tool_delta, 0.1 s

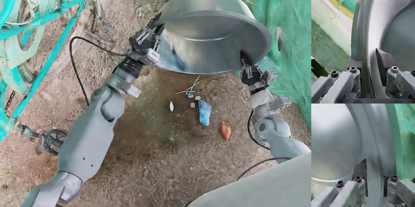R 309 1035 487, -24 6 97, 85 49 18, 15. L 18 815 498, 53 -27 80, 69 68 -23, 19. Camera 1195, 0 96 28, 100 0 0

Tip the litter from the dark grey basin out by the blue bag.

R508497505501502500485 L505497503501502500482
